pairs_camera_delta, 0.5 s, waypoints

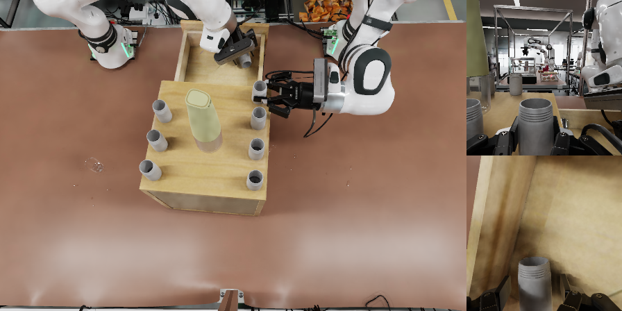R 37 -344 980, 37 23 90, -89 35 28, 64. L 70 -178 782, -99 -9 6, 10 -94 33, 41. Camera 1046, -2 -34 -94

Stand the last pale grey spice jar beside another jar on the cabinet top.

R: position x=+7 y=-4 z=+3 rotation rx=+0.5 ry=+1.0 rz=-0.1 grip=-64 | L: position x=+2 y=-4 z=+2 rotation rx=-0.2 ry=-0.2 rz=-0.4 grip=+35
